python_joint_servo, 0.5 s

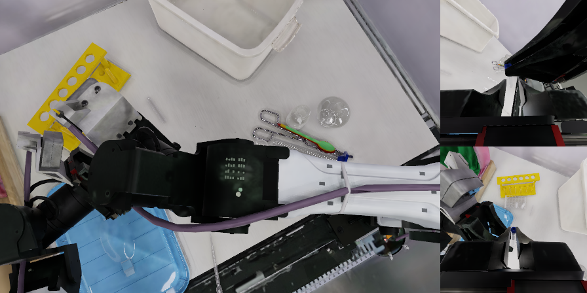R joints 58 107 109 -43 26 22, 310 80 273, 73 35 -58, 42 -91 -2, 11. L joints -12 80 37 41 65 -44, 275 78 236, 22 -98 -1, -69 -16 71, 33. Camera 156 9 757, 18 -10 -98, -47 -88 1
right.servo_j([1.016, 1.860, 1.901, -0.759, 0.452, 0.383])
right.gripper.move(0.011)
left.servo_j([-0.209, 1.391, 0.652, 0.717, 1.141, -0.765])
left.gripper.move(0.033)

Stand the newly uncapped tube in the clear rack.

right.servo_j([1.016, 1.883, 1.918, -0.780, 0.450, 0.388])
right.gripper.move(0.000)
left.servo_j([-0.218, 1.427, 0.655, 0.729, 1.109, -0.777])
left.gripper.move(0.034)
